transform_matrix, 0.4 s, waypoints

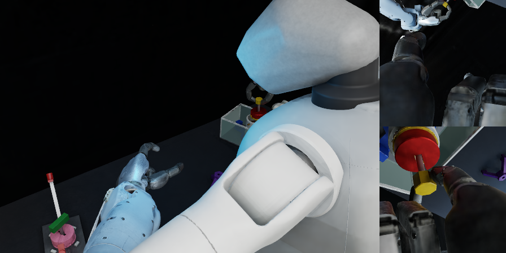R 471 -381 176, -3 8 -100, -100 -7 2, 21, tips -52 -78 196, -48 -106 197, -27 -76 98, -7 -80 92, 11 -87 83. L 365 129 232, 9 -91 -39, 100 8 4, 75, tips -59 54 199, -59 143 200, -22 76 100, -3 78 94, 16 85 83. Camera -194 547 797, 63 -56 -55, -66 -75 0
right matrix: 0.071 -0.997 -0.028 0.471 -0.994 -0.073 0.084 -0.381 -0.086 0.022 -0.996 0.176; gripper: 0.021; thumb: -0.052 -0.078 0.196; index: -0.048 -0.106 0.197; middle: -0.027 -0.076 0.098; ring: -0.007 -0.080 0.092; little: 0.011 -0.087 0.083
left matrix: 0.003 0.996 0.091 0.365 0.397 0.083 -0.914 0.129 -0.918 0.039 -0.395 0.232; gripper: 0.075; thumb: -0.059 0.054 0.199; index: -0.059 0.143 0.200; middle: -0.022 0.076 0.100; ring: -0.003 0.078 0.094; little: 0.016 0.085 0.083

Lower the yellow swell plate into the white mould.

right matrix: 0.095 -0.995 0.009 0.472 -0.982 -0.092 0.165 -0.380 -0.164 -0.025 -0.986 0.171; gripper: 0.005
left matrix: 0.004 0.996 0.091 0.365 0.402 0.081 -0.912 0.128 -0.916 0.040 -0.400 0.231; gripper: 0.078; thumb: -0.059 0.055 0.199; index: -0.059 0.142 0.200
